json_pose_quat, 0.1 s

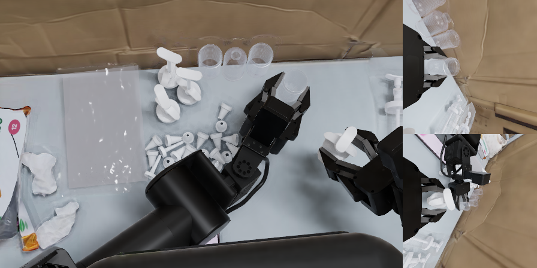R 269 -211 151, 64 40 -66, 54 -84 0, 45. L 393 -164 63, 76 -55 -34, -59 -81 0, 41. Camera 162 13 920, 18 -1 -98, -8 -100 0
{"right": {"position": [0.269, -0.211, 0.151], "rotation": [0.115, -0.875, -0.254, -0.397], "gripper": 0.045}, "left": {"position": [0.393, -0.164, 0.063], "rotation": [0.176, 0.779, -0.253, 0.546], "gripper": 0.041}}

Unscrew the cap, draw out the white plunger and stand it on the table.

{"right": {"position": [0.266, -0.217, 0.143], "rotation": [0.110, -0.879, -0.247, -0.392], "gripper": 0.000}, "left": {"position": [0.394, -0.164, 0.056], "rotation": [0.176, 0.779, -0.255, 0.545], "gripper": 0.000}}
